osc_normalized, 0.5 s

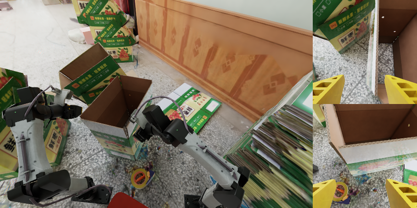R 255 55 518, 40 63 -67, 89 -43 14, 66. L 317 402 549, 73 -15 -67, -16 -99 5, 54. Camera -60 -41 1053, 66 4 -75, 8 -100 2

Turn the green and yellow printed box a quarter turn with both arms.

[-0.087, 0.342, 0.001, 0.066, -0.079, 0.207, -0.37, 0.042, -0.047, -0.046, -0.024, -0.033, -0.045, -0.15]
